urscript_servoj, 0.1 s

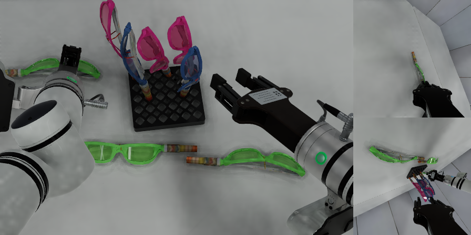R joints 2 113 -124 -82 83 0 144, 442 -57 147, 81 49 -32, -33 84 44, 38. L joints -58 -121 -55 -16 -3 21 38, 566 167 25, 69 3 -72, 69 -32 65, 6. Camera 105 61 788, 42 -6 -91, -13 -99 0
servoj([0.0287, 1.9799, -2.1697, -1.4268, 1.4487, 0.0009, 2.5062]) # right
rq_move(103) # right
servoj([-1.0162, -2.1181, -0.9625, -0.2817, -0.0455, 0.3599, 0.6677]) # left
rq_move(231) # left

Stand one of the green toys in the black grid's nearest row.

servoj([-0.0759, 2.1869, -1.8015, -1.5974, 0.8743, 0.5464, 3.0458]) # right
servoj([-0.9917, -2.1035, -0.9589, -0.3349, -0.0568, 0.3878, 0.6770]) # left
rq_move(240) # left
